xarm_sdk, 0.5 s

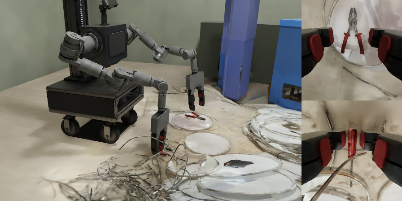R 448 -178 18, -6 0 -100, 14 99 0, 46. L 580 462 120, 13 1 -99, -51 -86 -7, 106. Camera 941 -1677 952, -32 88 -34, 94 34 0
right.set_servo_cartesian([447.6, -178.3, 17.5, -179.8, -3.5, 172.0])
right.set_gripper_position(370)
left.set_servo_cartesian([580.2, 461.7, 120.0, -175.8, -6.1, -31.1])
left.set_gripper_position(850)

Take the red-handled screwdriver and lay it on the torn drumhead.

right.set_servo_cartesian([449.6, -180.9, 14.6, -179.9, -3.6, 171.9])
right.set_gripper_position(346)
left.set_servo_cartesian([580.3, 461.8, 120.0, -175.8, -6.1, -31.1])
